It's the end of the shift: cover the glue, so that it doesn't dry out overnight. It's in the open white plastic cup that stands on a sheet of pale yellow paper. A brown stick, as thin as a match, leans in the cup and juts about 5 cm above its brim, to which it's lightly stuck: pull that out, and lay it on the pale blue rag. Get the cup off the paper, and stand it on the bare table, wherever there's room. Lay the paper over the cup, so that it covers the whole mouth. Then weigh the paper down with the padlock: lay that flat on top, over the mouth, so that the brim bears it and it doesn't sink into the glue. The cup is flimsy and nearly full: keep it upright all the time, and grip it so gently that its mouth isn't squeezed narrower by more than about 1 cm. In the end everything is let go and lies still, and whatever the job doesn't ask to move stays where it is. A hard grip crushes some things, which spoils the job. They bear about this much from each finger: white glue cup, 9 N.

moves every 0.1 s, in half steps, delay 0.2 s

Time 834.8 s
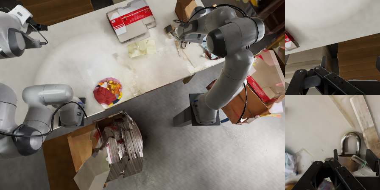C575 R585801435500600500401500516054e592654352 L358710400499586550400500497088e375671249

R500498498
R500498498
R500498498
R500498498
R500498498
R500498498
R500498498
R500498498
R500498498
R500498498
R500498498
R500498498
R500512498500496500500
R498526498500492500500
R498540498500492500500
R500550498500494500500
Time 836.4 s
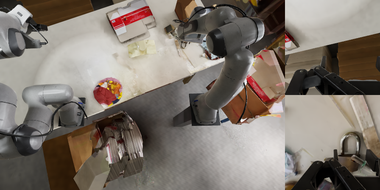C575 R585802435500600500401500515054e592655353 L358710400499586550400500497088e375671249

R502554500
R504552500
R504538502
R502526504
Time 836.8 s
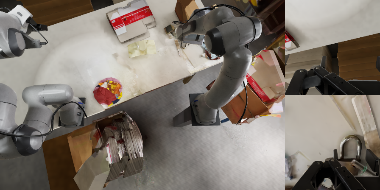C575 R585806434499600500401499513054e591656355 L358710400499586550400500497088e375671249

R499516506
R497512508
R497510508
R499510508
